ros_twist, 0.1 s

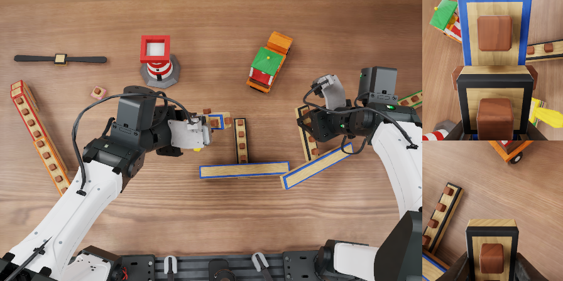R 325 -213 122, 37 46 -81, 43 -86 -29, 31. L 310 51 161, 45 -63 -64, -85 -10 -51, 31. Camera 27 25 885, 31 -2 -95, -3 -100 1

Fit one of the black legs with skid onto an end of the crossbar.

right_twist: {linear: {x: -0.009, y: 0.138, z: 0.051}, angular: {x: -0.16, y: -0.63, z: 1.04}}
right_gripper: {position: 0.000}
left_twist: {linear: {x: 0.000, y: 0.000, z: 0.000}, angular: {x: 0.00, y: 0.00, z: 0.00}}
left_gripper: {position: 0.000}
